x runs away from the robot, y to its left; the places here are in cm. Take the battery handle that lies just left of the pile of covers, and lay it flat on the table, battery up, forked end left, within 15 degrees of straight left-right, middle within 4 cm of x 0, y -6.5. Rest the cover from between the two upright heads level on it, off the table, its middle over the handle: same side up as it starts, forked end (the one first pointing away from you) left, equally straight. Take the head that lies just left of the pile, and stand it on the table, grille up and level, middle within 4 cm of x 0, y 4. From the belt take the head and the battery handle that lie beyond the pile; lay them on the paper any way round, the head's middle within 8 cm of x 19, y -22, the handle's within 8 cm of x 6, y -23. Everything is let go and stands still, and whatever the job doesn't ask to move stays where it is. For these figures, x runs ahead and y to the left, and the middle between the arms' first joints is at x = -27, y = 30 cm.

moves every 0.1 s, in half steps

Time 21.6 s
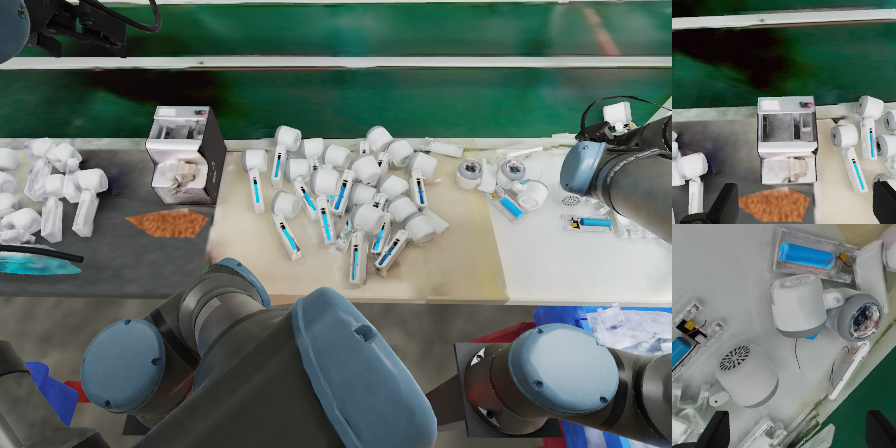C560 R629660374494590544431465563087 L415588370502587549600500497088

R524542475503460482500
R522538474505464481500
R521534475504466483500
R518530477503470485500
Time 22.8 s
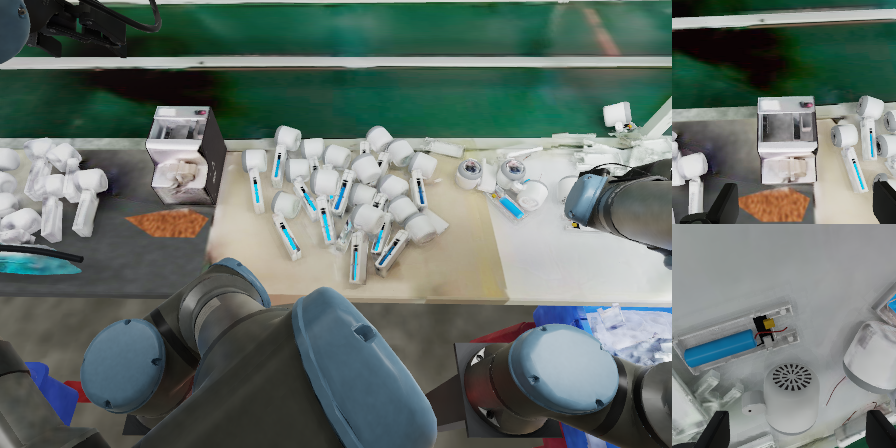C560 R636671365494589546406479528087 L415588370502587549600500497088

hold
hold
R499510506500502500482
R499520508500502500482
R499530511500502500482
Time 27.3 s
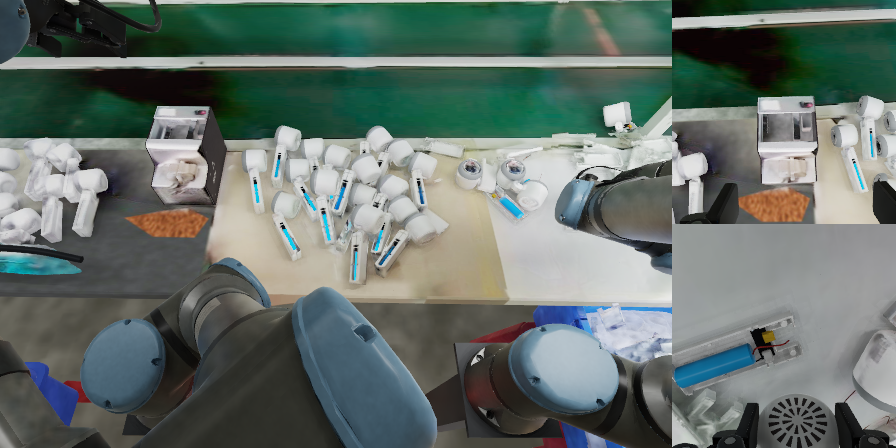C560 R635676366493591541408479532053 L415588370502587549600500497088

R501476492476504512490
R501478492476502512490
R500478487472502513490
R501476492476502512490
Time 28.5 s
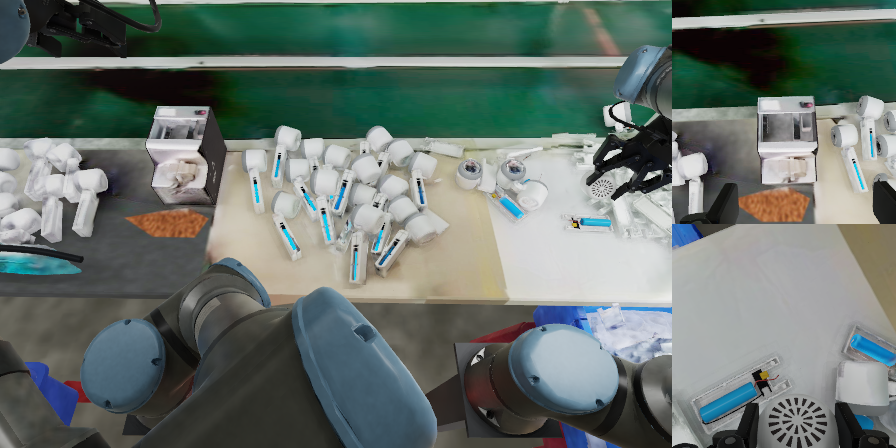C560 R635663363469594487416479550053 L415588370502587549600500497088

R499466498459504519490
R499466498460504518490
R499466498460504518490
R500478500476504512490
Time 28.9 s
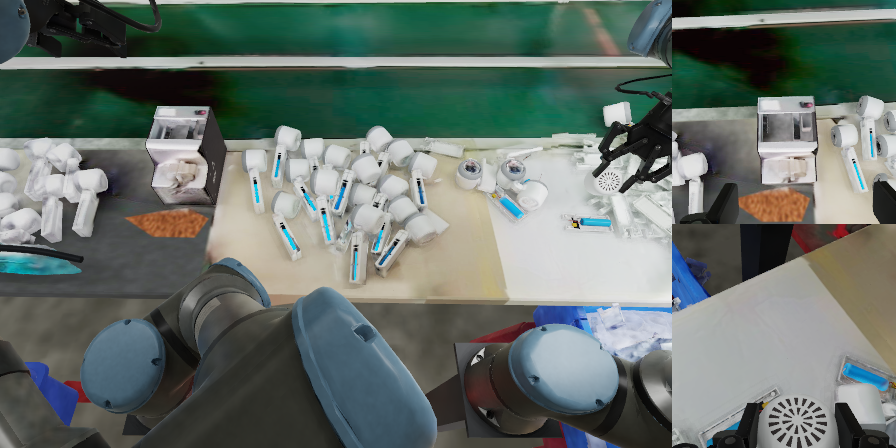C560 R635657362458584465420484557053 L415588370502587549600500497088

R501490502489502506490
hold
hold
hold
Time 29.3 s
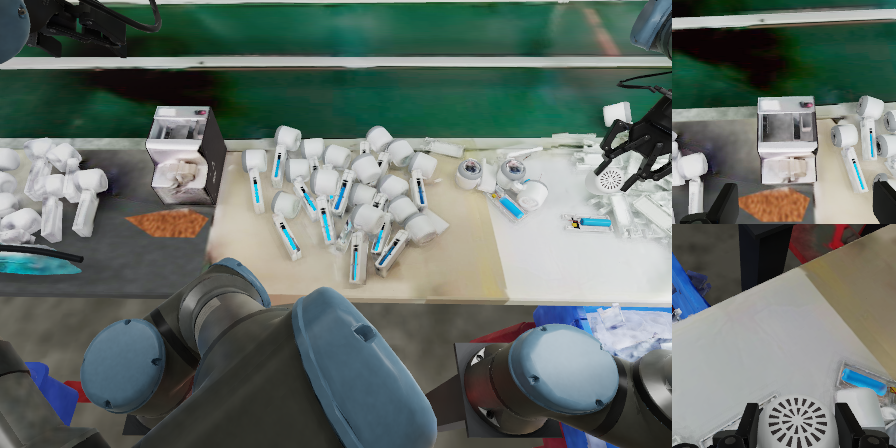C560 R635656362457582463420484558053 L415588370502587549600500497088

hold
R463514499497500505490
R370544491480500519490
R255574465457502533490
R307556468464502525490
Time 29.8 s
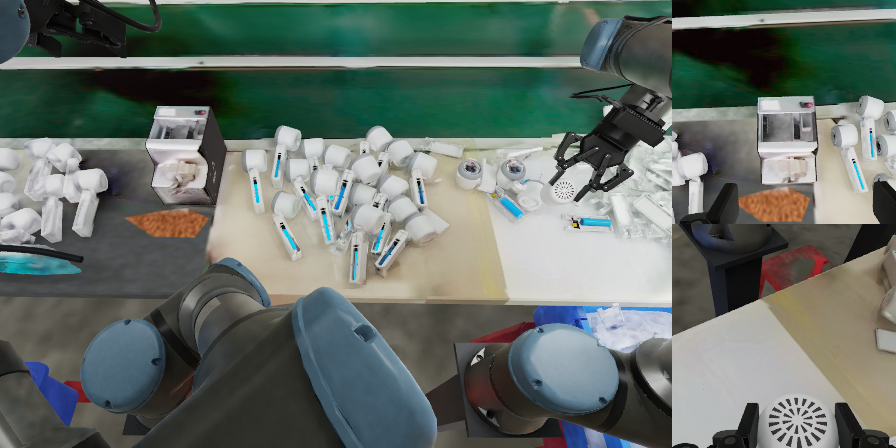C560 R609664359447570452423483561053 L415588370502587549600500497088

R287552435452504524490
R280544405443506522490
R308536413450504518490
R363518419458504509490
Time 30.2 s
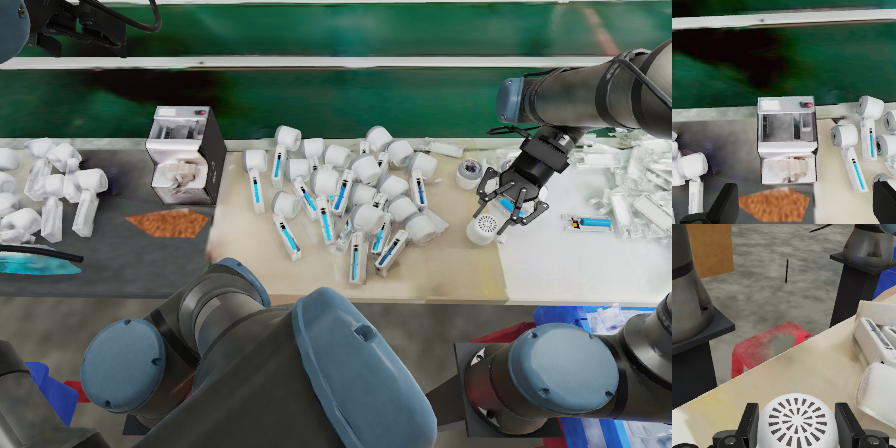C560 R575671346438546436426493567053 L415588370502587549600500497088

R412510441470502504490
R425510448474502503490
R481502487494500499490
hold
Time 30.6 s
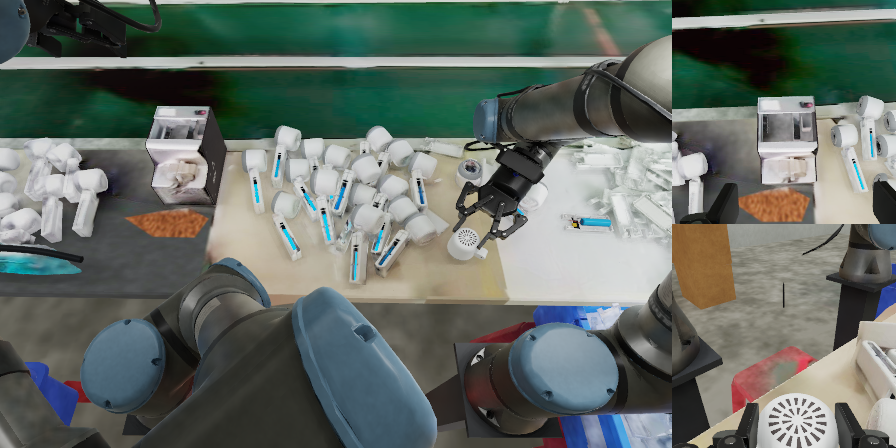C560 R564672339437537432426500568053 L415588370502587549600500497088

hold
hold
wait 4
R500512500
R500524500
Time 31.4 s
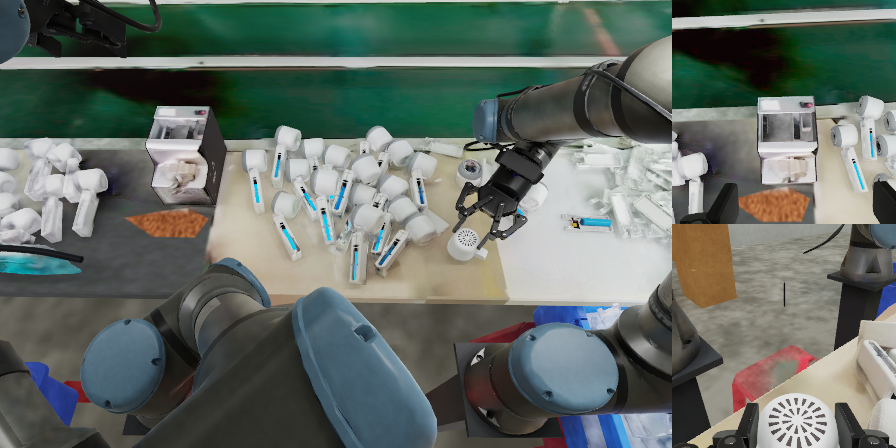C560 R564673339437538432426500568053 L415588370502587549600500497088

R502528499
R502522499
R500516500
R500514500
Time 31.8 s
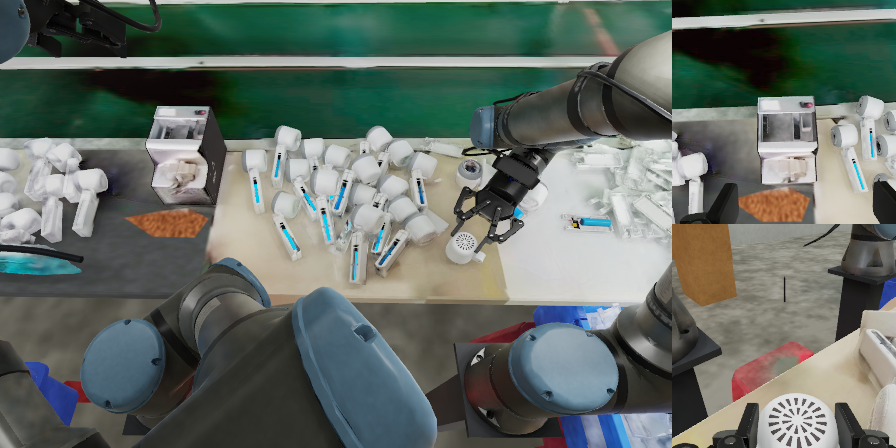C560 R564677339438538432426500567053 L415588370502587549600500497088

R500512500
R500510500
R500506500498500501517
R500502497498500501517
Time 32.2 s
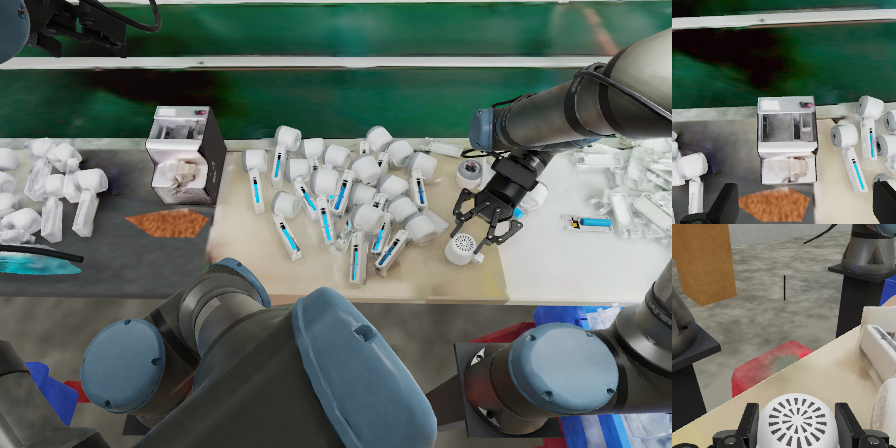C560 R564678339438538432426500567054 L415588370502587549600500497088

R500500497498500501517
R500502500500500500514
hold
hold
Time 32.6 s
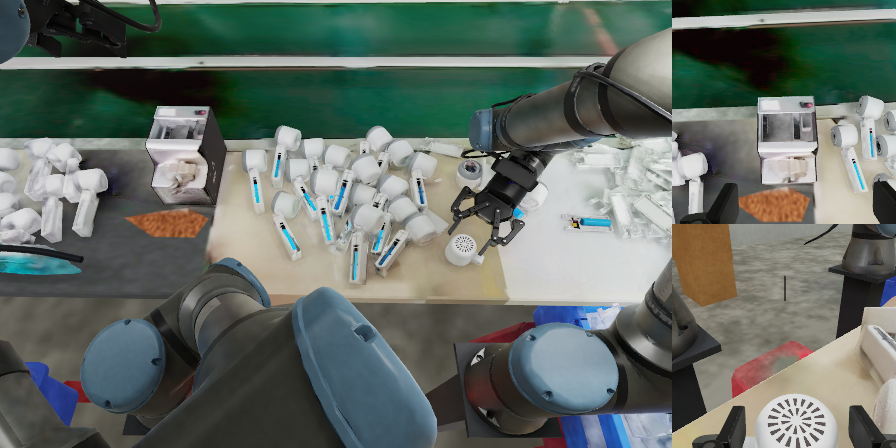C560 R564678339438538432426500567069 L415588370502587549600500497088

hold
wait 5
R500488500
R500476500
R500476503
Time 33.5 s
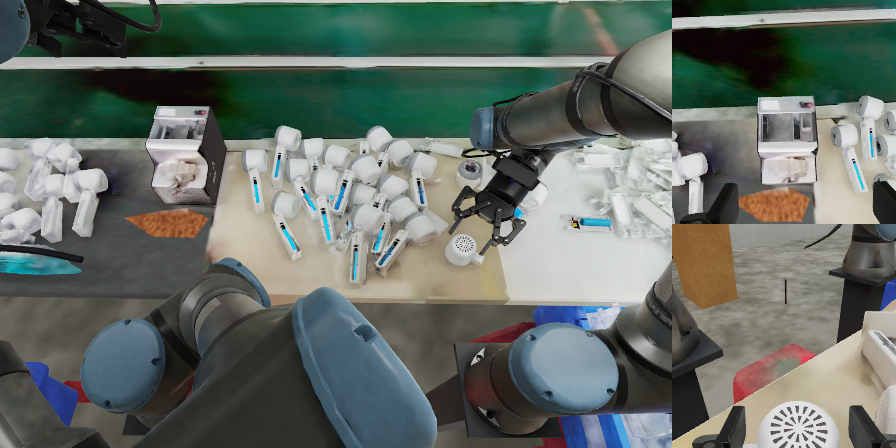C560 R564676338438537431426500567069 L415588370502587549600500497088

R500476503
R500474503
R500466503507510486500
R499466506512518474500
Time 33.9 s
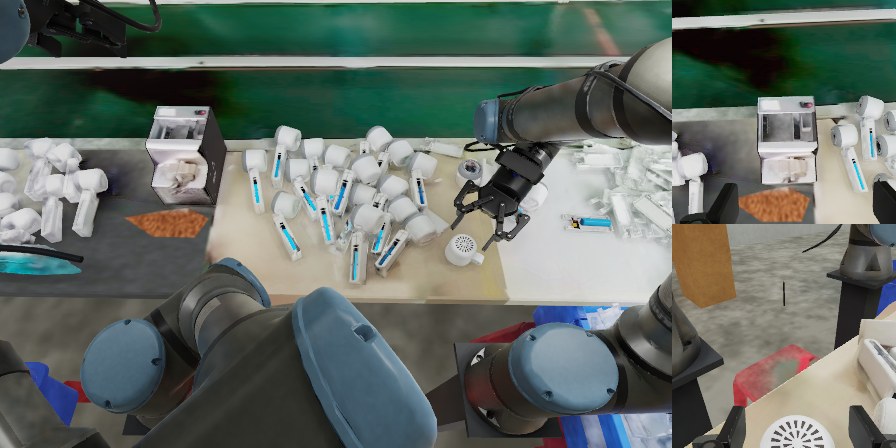C560 R564672339437541434428502570069 L415588370502587549600500497088

R501466504515524464500
R501468504513524466500
R501480502509516477500
R500480500511516478500
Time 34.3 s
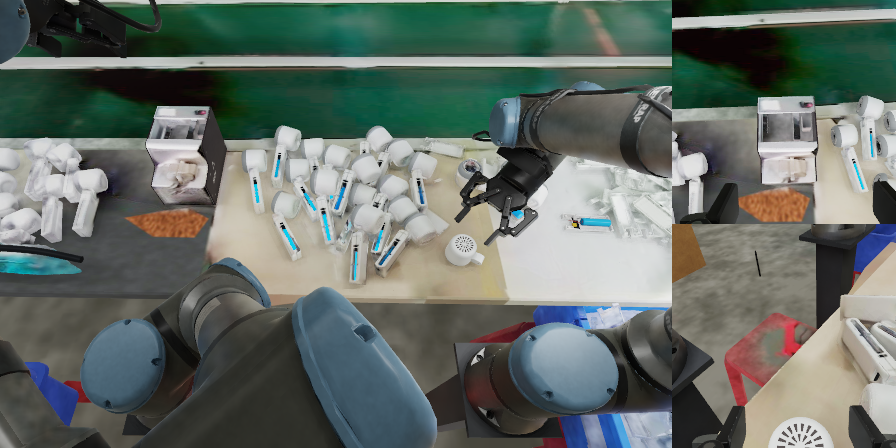C560 R564667339438557446439509579069 L415588370502587549600500497088

R501476502512516474500
R500466503516524466500
R501468504515524464500
R501480502509516477500
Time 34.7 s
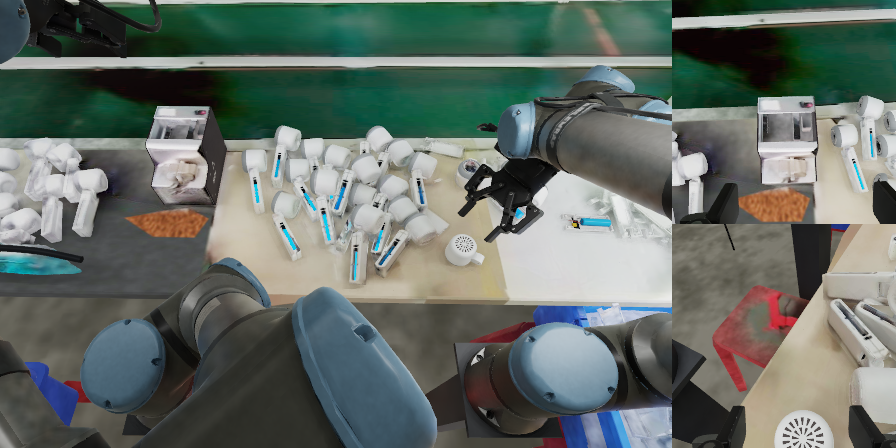C560 R565662339445573459453513587069 L415588370502587549600500497088

R501490502504506489500
hold
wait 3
R515506508503502497500
R553522529510508487500
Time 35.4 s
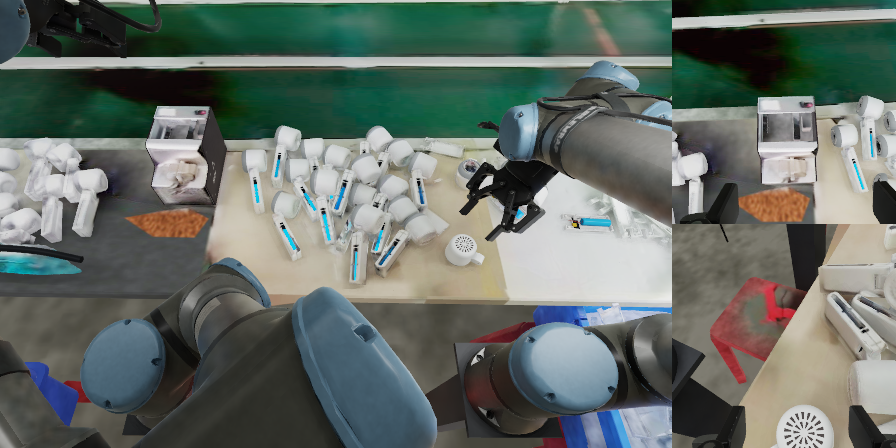C560 R566662340447575462455513588069 L415588370502587549600500497088

R611544558518518472500
R669560581523528455500
R718562587526536444500
R750554578527542439500
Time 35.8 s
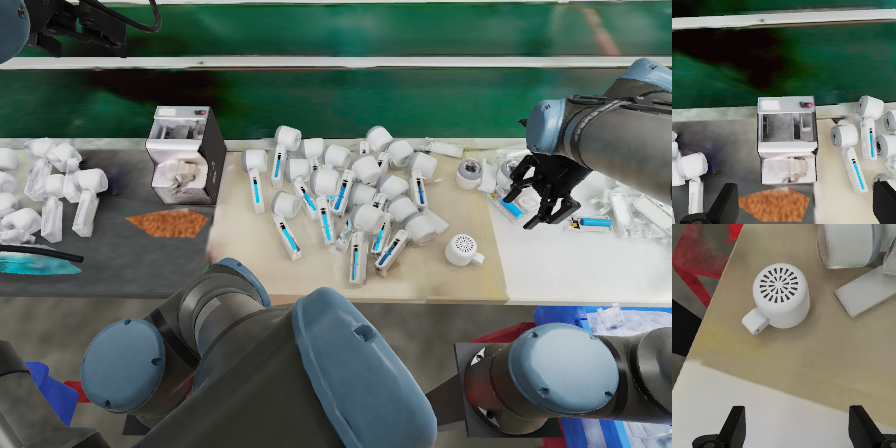C560 R598672354466592482475510596069 L415588370502587549600500497088

R762538558524546438500
R747522534521546444500
R703508513516538453500
R633502501508526470500
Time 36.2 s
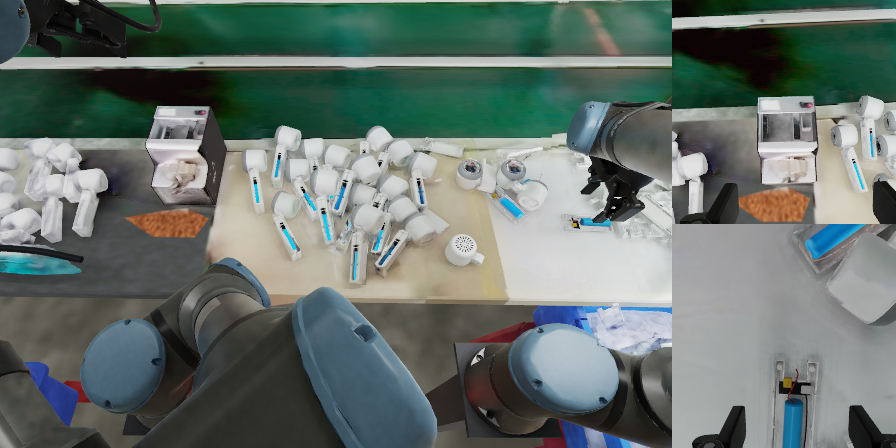C560 R639676360496600499503501600069 L415588370502587549600500497088

R561500498504512486500
R516500500
hold
hold
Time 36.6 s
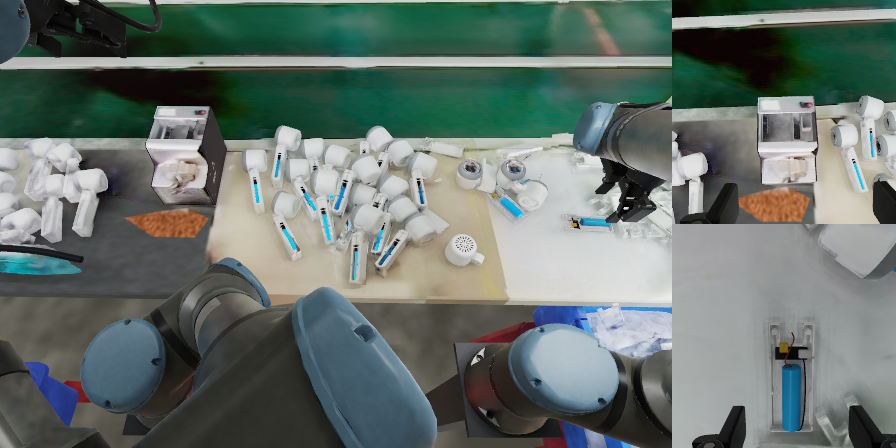C560 R644676360500600500506500600069 L415588370502587549600500497088

hold
R500512497500500500488
R500522497500500500488
R500532497500500500488
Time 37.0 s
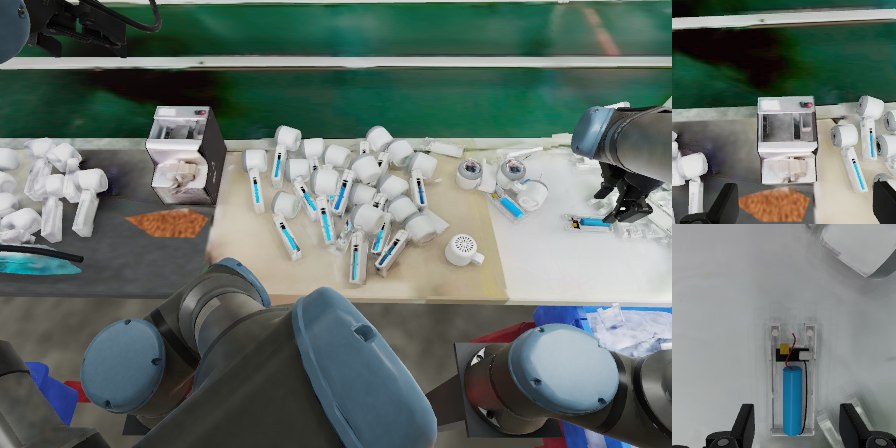C560 R644678360500600500506500600058 L415588370502587549600500497088

R500532497
R500534497
R500534497
R500534500
